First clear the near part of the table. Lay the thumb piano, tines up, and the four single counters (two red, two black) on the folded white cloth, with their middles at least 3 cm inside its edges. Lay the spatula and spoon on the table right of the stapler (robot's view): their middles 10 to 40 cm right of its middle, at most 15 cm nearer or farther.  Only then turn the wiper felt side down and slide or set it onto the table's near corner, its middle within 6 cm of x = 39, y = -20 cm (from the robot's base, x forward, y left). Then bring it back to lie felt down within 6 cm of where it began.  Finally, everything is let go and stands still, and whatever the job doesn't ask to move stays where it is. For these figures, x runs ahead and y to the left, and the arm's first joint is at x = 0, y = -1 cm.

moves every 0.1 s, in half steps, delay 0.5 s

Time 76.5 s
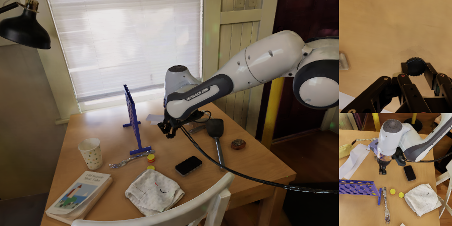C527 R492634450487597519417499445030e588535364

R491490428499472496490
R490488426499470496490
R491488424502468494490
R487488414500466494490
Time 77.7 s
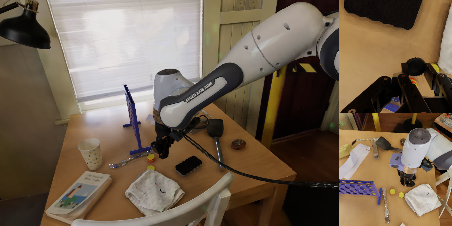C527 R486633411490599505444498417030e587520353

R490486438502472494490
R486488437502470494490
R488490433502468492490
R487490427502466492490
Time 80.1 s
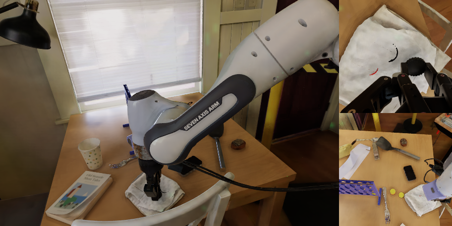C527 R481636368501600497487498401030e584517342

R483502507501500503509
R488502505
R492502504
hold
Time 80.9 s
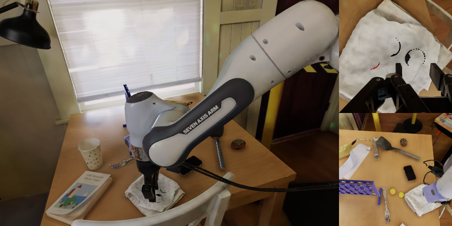C527 R479636370500600500490500401045e583519342

R503498497
R504498499
R504498499
R504498499
R504498499
R504498499
R504498499
R504498499
R504498499
R504498499
R504498499
R504498499
R504498499
R504498499
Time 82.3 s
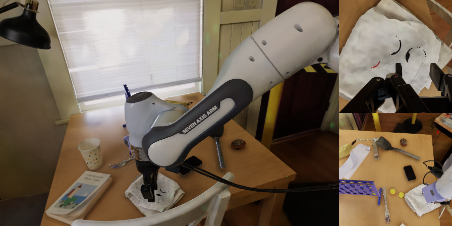C527 R479637370500600500489500401045e583519342

R504498499
R504498499
R504498499
R503498499
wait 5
R503484503
R505466506
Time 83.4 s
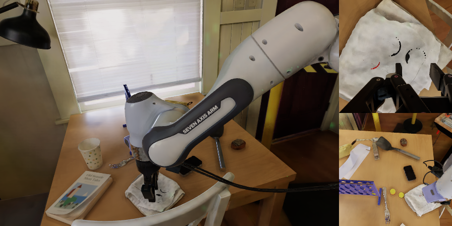C527 R479636370500600500489500401045e584518342

R525458527501512503500
R546456546501526504500
R548468547501526504500
R557480554499532508500
R558488554499536510500
R546496540499530510500
R549498543498534512500
R550498547498538512500
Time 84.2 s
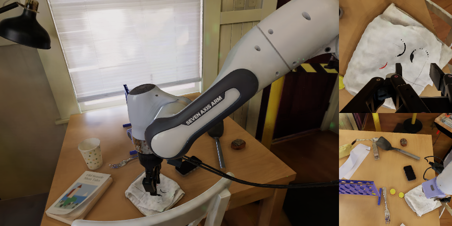C527 R483630374500600501481501402045e586514342

R539498537498532512500
R545496544500534513500
R548496549500538513500
R538496539501532511500
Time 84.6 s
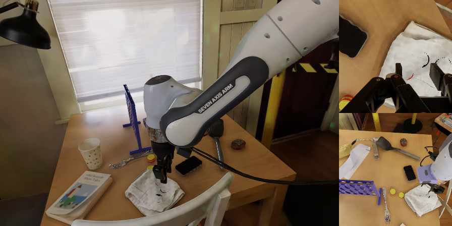C527 R491629383498600503466502406045e591508344

R542494545501534511500
R544494552502538513500
R535496542500532513500
R539496548503534511500
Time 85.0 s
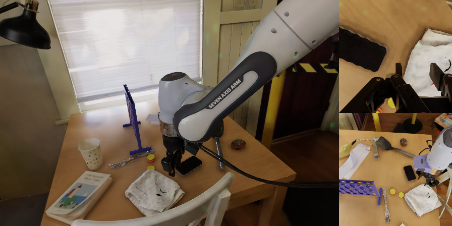C527 R499629390496600505450503414045e594504344

R544496552503538511500
R533496542503532511500
R537494547503534511500
R542494553505538512500
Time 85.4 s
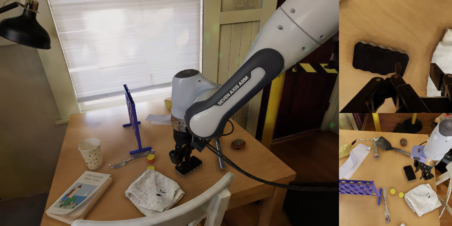C527 R508629399494599509434503425045e598500345

R532494546503532509500
R536494551505534510500
R539494554505536510500
R528494544505530510500
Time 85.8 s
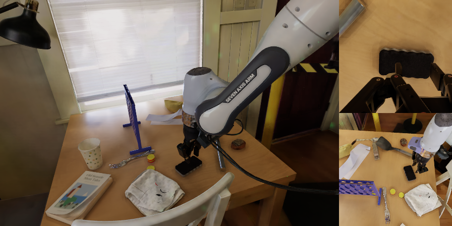C527 R516629406494599512422502438045e600498345

R533494548506532508500
R538494554508538509500
R526494544508530509500
R532496552508532509505
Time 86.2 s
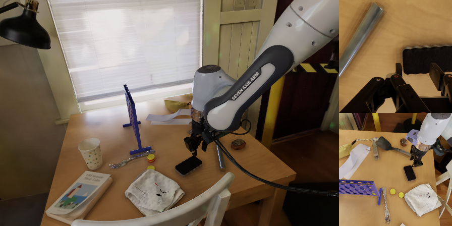C527 R524629414494599515412502452045e602497346

R536496558508536509505
R527494548506530508500
R529496553508532507500
R527498553508532507500
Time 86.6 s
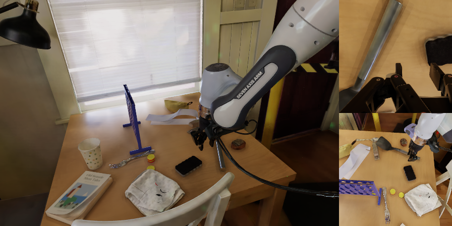C527 R532629422496598519405503468046e603496346

R524500550508530507500
R518506548509526505500
R513510544509522505500
R506514542509520505500
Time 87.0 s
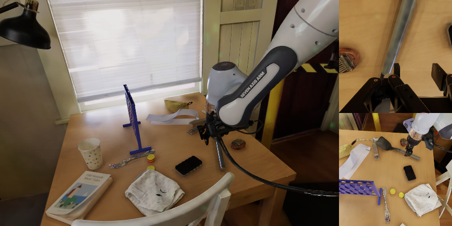C527 R539629428498598522402502482050e603496346

R501516538507516504500
R495516536507512504500
R488512530507508504500
R483514528507504504500
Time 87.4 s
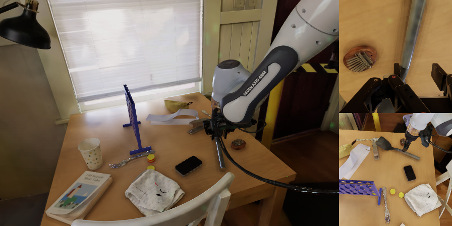C527 R546629433501597524400502497050e603496346

R480518525505502504500
R480522523505502504500
R480524525505502504500
R480520525505500504500
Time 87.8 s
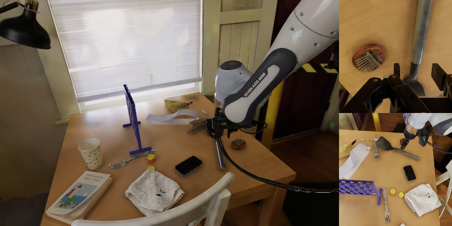C527 R549630436503597525400502505050e602497346

R477516526505500504500
R475510526505500504500
R475506526505500506500
R473506525505500506500
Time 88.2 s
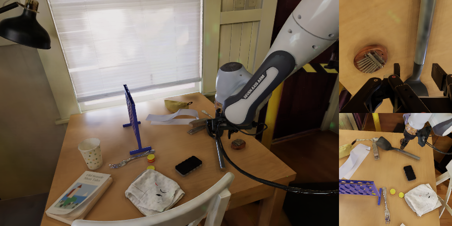C527 R550632436504597525400502506050e602497347

R473506525505498506500
R478506522
R484506516
R491506510
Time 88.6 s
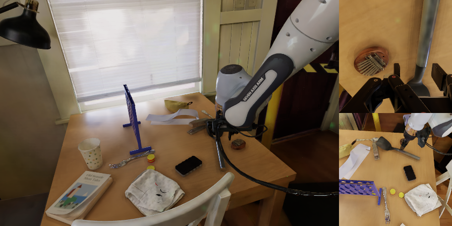C527 R550633437504597526400502507050e601498347

R496502505
hold
hold
R503496497
